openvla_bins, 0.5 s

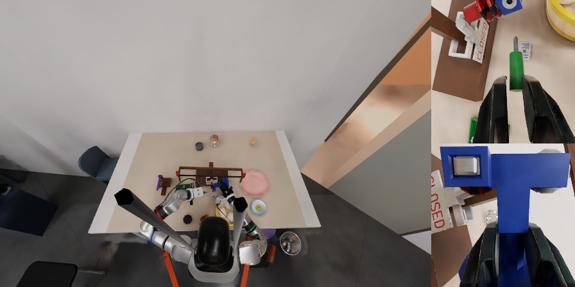R 31 244 991, -52 -67 54, 25 -72 -65, 20. L -87 294 959, 57 15 81, 19 93 -31, 12. Camera 1077, 0 -63 -78

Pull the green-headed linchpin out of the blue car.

128 128 128 128 128 128 0 112 159 175 98 141 71 0
